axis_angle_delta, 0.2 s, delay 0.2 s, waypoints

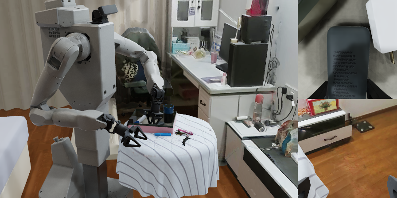R 439 -254 118, 93 -2 -36, -2 -100 0, 89. L 354 150 25, -12 -15 -98, -82 58 1, 43. Camera 964 -1594 876, -32 88 -34, 94 34 0

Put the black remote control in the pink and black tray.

right position: 0.0 0.0 0.1; rotation: -0.57 -0.72 0.40 0.1
left position: 0.0 0.0 -0.3; rotation: -0.04 -0.99 -0.15 0.5; gripper: 5.3
